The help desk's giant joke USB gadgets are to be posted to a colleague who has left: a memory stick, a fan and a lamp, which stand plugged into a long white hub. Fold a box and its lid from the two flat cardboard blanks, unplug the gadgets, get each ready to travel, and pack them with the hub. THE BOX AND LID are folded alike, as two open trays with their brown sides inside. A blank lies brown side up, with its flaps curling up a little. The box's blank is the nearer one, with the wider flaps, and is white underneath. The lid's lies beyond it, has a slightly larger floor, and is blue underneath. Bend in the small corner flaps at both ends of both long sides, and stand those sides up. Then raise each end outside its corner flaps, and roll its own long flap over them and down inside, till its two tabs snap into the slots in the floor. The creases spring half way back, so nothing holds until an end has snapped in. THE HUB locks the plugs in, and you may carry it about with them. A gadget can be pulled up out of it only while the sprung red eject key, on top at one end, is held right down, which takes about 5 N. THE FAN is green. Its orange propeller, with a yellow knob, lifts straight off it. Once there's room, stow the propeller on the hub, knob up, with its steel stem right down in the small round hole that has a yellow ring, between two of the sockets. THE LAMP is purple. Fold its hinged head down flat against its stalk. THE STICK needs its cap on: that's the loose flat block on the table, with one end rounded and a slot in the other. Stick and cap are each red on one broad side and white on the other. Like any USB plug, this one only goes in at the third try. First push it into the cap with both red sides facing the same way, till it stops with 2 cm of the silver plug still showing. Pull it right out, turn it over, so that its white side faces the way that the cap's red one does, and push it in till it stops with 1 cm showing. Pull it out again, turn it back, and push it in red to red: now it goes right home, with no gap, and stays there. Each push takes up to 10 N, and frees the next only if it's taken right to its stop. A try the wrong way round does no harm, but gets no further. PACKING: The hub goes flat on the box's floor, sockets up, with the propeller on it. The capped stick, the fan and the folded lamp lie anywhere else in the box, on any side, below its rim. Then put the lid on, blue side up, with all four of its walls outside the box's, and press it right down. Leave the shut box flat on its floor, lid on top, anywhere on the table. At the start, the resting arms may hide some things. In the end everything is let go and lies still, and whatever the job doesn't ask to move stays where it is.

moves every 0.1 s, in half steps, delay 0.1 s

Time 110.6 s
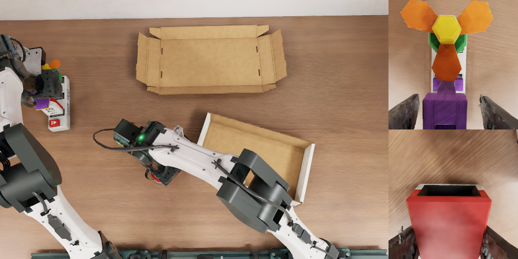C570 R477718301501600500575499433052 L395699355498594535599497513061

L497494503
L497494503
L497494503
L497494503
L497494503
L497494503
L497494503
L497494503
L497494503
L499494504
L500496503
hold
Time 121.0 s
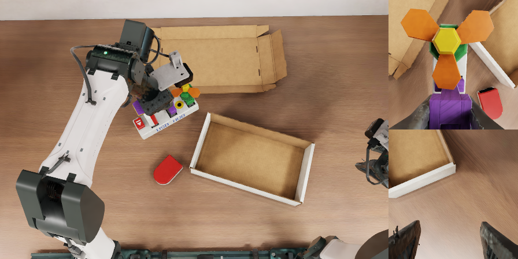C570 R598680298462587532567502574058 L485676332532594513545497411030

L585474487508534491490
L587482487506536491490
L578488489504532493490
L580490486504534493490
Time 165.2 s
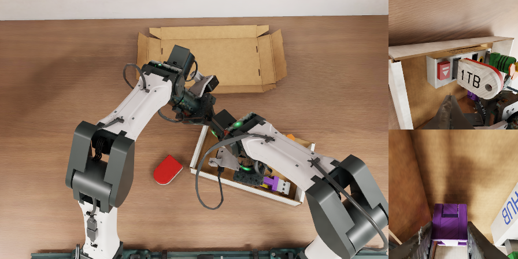C570 R539711293526596487531505595030 L514697327566573482569431476000

R519508507503498489490
R519506507503498489490
R519506507503498489490
R518502504504496490490
R518496501504496490490
R520490500503498489490
R520486497504498490490
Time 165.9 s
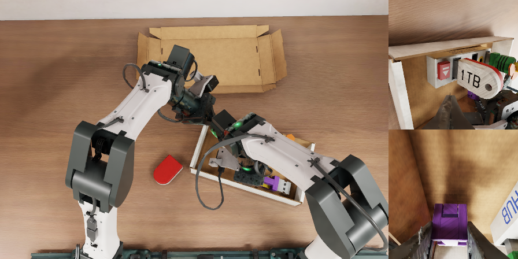C570 R539711293527595487531504595030 L514697327567572482569431477000

R517486500504498493490
R516486501504498493490
R514494503504500493490
R516500504504500496490
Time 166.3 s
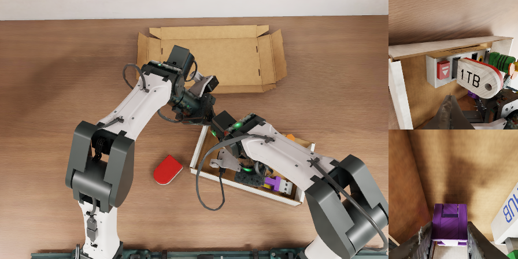C570 R540711293528595487531504595030 L514697327567572481568431477000

R514500505504500496517 L515514493
R514498503503498494517 L530526490
R510458504507498504512 L539536485
R506420506510500515500 L544538481
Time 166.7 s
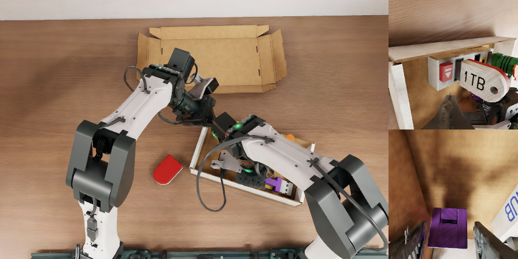C570 R541711293530595487531503595046 L516701326567572482568431476000

R503388508515500525500 L539540480
R493374519519498532500 L534542485
R484386534520498539500 L522528491
R481400540519496541500 L514514494
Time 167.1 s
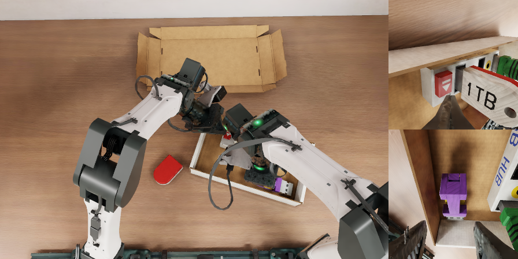C570 R542695293517598492532502595046 L520707323567571480568430477000

R477426558519496546510 L510510498
R472442573521494553510 L510516501
R466456587522494558512 L508522500
R462458591525492560508 L508528497
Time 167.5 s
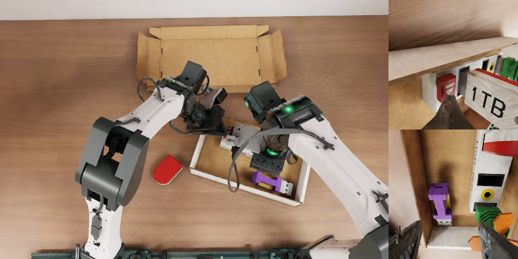C570 R540689301496600498534503594057 L521709324567571481568430478000

R459460591524492562512 L508518497
R458462590522492563508 L506518497
R466468561515490545500 L504518496499500507500
R474470530510490527500 L504518496499500507500
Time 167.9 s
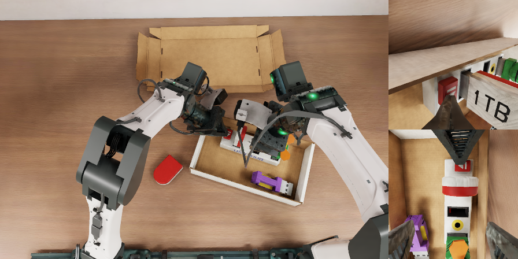C570 R536687316464593510534503594070 L521709324568571481567429477000

R482470516509492514500 L504516496500500506500
R489470517509496508500 L504518496500500506500
R493472519509498506500 L504518496500500506500
R496474518510498504500 L504518496499500507500
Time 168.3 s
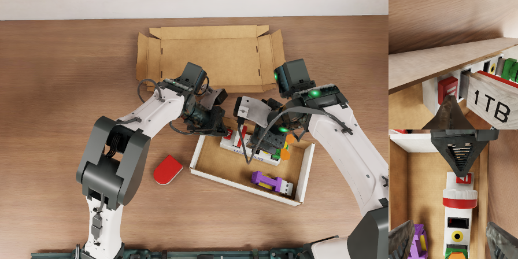C570 R534686316460591508531505595070 L521709324568570481567429477000

R497476517509498503500 L504518496499500507500
R497476517509498503500 L504518496500500506500
R499476518509498503500 L504518496500500506500
R499476518509498503500 L504518496499500507500
R499476518509500503500 L504518496499500507500
R499476518509500503500 L504518496500500506500
R500476517509500503500 L504516496500500506500
R499476518509500503500 L504518496499500507500
R499476518509500503500 L504518496500500506500
R499476518509500503500 L504518496500500506500
R499476518509500503500 L504518496499500507500
R500476517509500503500 L504518496499500507500
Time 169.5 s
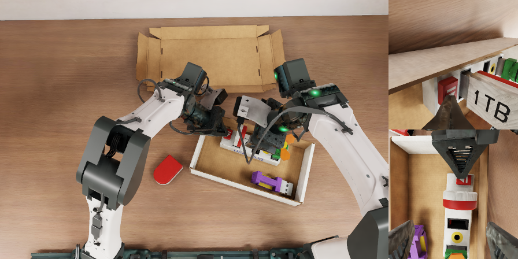C570 R534686316459591509531505595070 L521709324568570481567429477000

R500482514507500501500 L504518496500500506500
R500488508 L504518496500500506500
R500490506 L504518496499500507500
R500490506 L504518496499500507500
R500490506 L504516496500500506500
R500490506 L504518496500500506500
R500490506 L504518496499500507500
R501492504 L504518496499500507500
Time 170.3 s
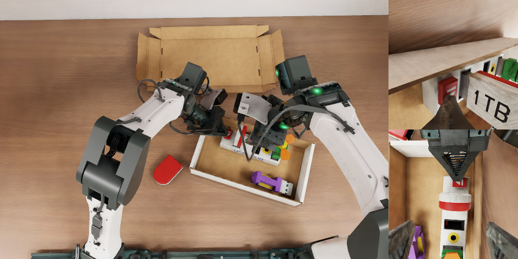C570 R534684318458590511531503595070 L521709324568570481567429477000

R500494503 L500526494499500510500
R501494501 L497536492496500513500
R501496501 L493546490496500516500
R501496501 L490556487495498520500
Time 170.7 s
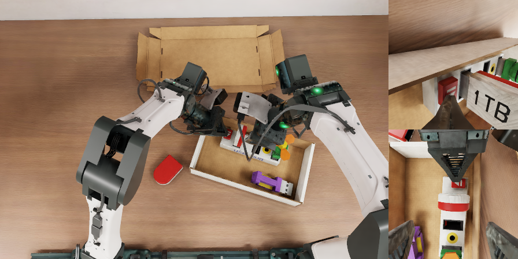C570 R534684318458590511531503595070 L521709324568570481567429477000

R501496501 L488554489495498520500
R501496501 L486558486493498521500
R501496501 L484562485492498523500
L483568483493498524500
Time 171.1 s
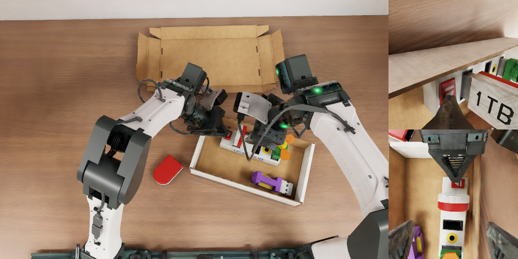C570 R533684318458590511531503595070 L521710324568570480567429478000

L481570485492498526500
L478576482491498527500
L477580481492498528500
L476582479492498531500
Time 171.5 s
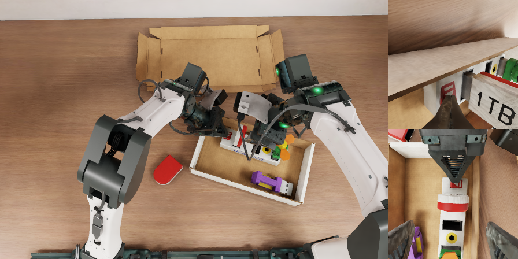C570 R533683318458590511531502595070 L521710324569570480567429478000

L474582481492498531500
L476582482492498531500
L477582481492498531500
L477582481492498531500
L476582482492498531500
L477582481492498531500
L476582482492498531500
L474582481492498531500
R493518502 L476582482492498531500
R485536505500504500500 L474582481492498531500
R480556503 L474582481492498531500
R481574488490508499500 L476582479492498531500
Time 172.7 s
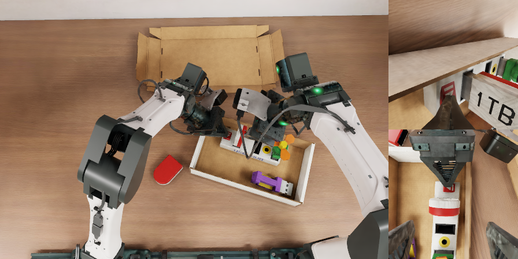C570 R532684322457589517532497595070 L521710324569570480566428478000

R484566482486506497500 L474582481492498531500
R488566480484506496500 L474582481492498531500
R490566485487504496500 L477582481492498531500
R490570482484502496500 L474582481492498531500
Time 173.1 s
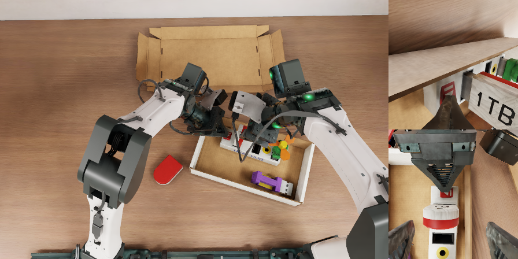C570 R531688322457588519533496594070 L521710324569570480566428478000

R493562479484502496500 L474582481492498531500
R494558480486502497500 L476582482492498531500
R494554480487502496500 L474582481492498531500
R493556479486502497500 L476582482492498531500
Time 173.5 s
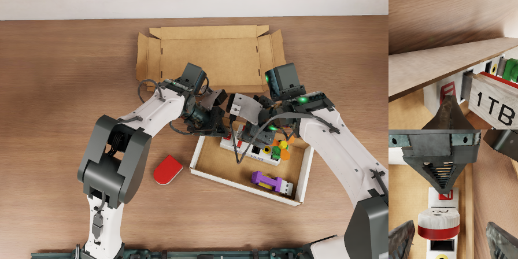C570 R530692323457589518533496594070 L521710324569570480566428478000

R493558479486502497500 L474582481492498531500
R494558477486502497500 L476582482492498531500
R494556477486502497500 L474582481492498531500
R495550476484500496500 L474582481492498531500
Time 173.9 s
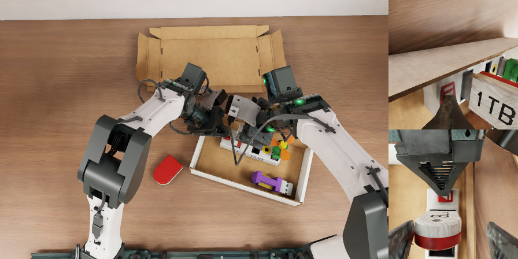C570 R529695323457588519534497594070 L521710324569570480566428478000

R498546476486500495500 L474582481492498531500
R498542479487500496500 L474582481492498531500
R497538477487500496500 L474582481492498531500
R497538477487500496500 L474582481492498531500
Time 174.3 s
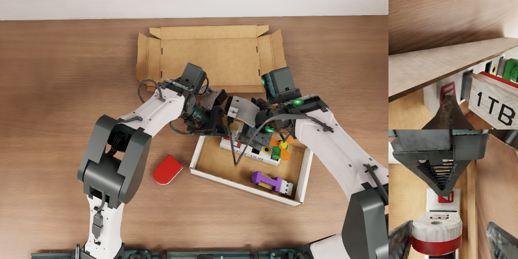C570 R529696323458589518534497594070 L521710324569570480566428478000

R497538477487500496500 L474582481492498531500
R497538477487500496500 L474582481492498531500
R497538477489502497500 L474582481492498531500
R498532482489502497500 L474582481492498531500
R501518490493502499500 L474582481492498531500
R500510494 L474582481492498531500
